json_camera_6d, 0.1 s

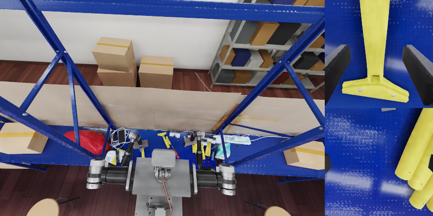R 274 379 1391, 3 55 83, 97 -21 11, 82. L -208 408 1399, -3 53 85, -98 15 -13, 43. Camera 1464, 2 -53 -85
{"right": {"position": [0.274, 0.379, 1.391], "rotation": [-0.232, -0.806, 0.544, 0.972, -0.207, 0.107], "gripper": 0.082}, "left": {"position": [-0.208, 0.408, 1.399], "rotation": [0.190, 0.835, -0.516, -0.981, 0.145, -0.126], "gripper": 0.043}}

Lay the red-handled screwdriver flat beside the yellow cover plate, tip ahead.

{"right": {"position": [0.158, 0.426, 1.370], "rotation": [-0.423, -0.761, 0.492, 0.906, -0.348, 0.240], "gripper": 0.082}, "left": {"position": [-0.208, 0.408, 1.399], "rotation": [0.190, 0.835, -0.516, -0.981, 0.145, -0.126], "gripper": 0.042}}
